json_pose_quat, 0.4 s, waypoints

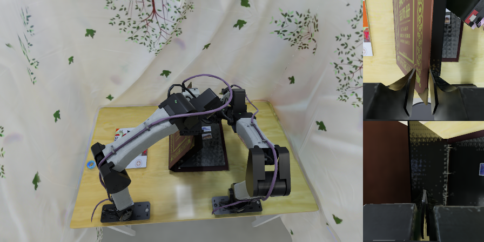R 352 -112 184, 62 64 -46, -3 -57 -82, 0. L 220 -56 277, 56 -6 -82, -4 -100 4, 23. Camera -169 -17 908, 56 -1 -83, -6 -100 -3
{"right": {"position": [0.352, -0.112, 0.184], "rotation": [0.435, -0.839, 0.166, -0.281], "gripper": 0.000}, "left": {"position": [0.220, -0.056, 0.277], "rotation": [0.025, 0.955, -0.014, 0.296], "gripper": 0.023}}

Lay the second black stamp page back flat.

{"right": {"position": [0.349, -0.179, 0.122], "rotation": [0.392, -0.865, 0.130, -0.285]}}
